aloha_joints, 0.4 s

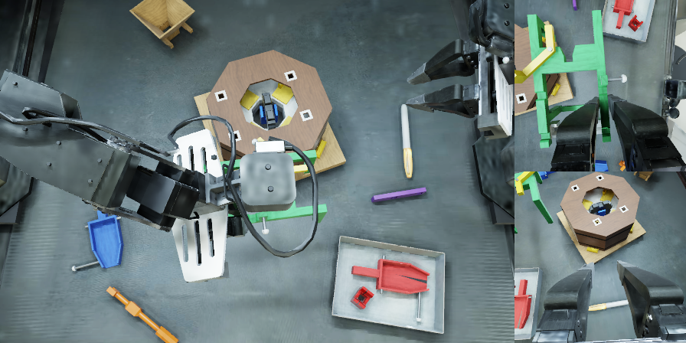R joints -11 -53 58 1 34 -1, 42 -210 210, 13 77 -63, 99 -16 1, 26. L joints -20 7 2 14 57 -33, -125 16 197, 5 -46 -89, -99 -11 0, 10. Camera -247 -8 722, 33 1 -94, 0 -100 0
[-0.357, 0.119, 0.042, 0.249, 0.986, -0.579, 0.15, -0.186, -0.930, 1.007, 0.019, 0.587, -0.014, 0.42]

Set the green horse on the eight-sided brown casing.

[-0.204, 0.060, 0.082, 0.216, 0.993, -0.501, 0.00, -0.189, -0.909, 1.012, 0.014, 0.585, -0.007, 0.41]
